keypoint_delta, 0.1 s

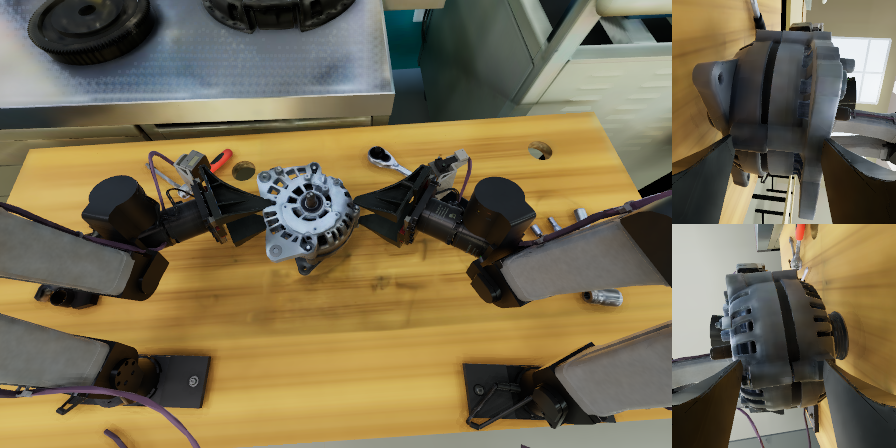R 36 441 223, -83 16 53, 14 99 -8, 61. L -130 438 218, 88 12 46, 12 -99 3, 63. Camera 541, -2 91 41, 100 3 0

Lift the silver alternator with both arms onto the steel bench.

R496495501505531496493457502 L502490506496533494508452498
